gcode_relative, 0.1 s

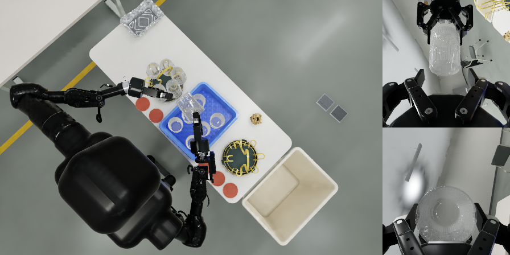R 361 -27 427, 58 75 30, 26 18 -95, 80. L 331 82 439, 53 -85 -6, 21 20 -96, 79. Camera 211 -150 1388, 9 9 -99, 72 -70 0

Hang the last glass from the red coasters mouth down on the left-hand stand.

T1 G91 G1 X0.0 Y0.0 Z0.0 A0.0 B0.0 C0.0 S60.1
T2 G91 G1 X2.7 Y-3.8 Z1.6 A-0.2 B-0.2 C0.0 S78.2
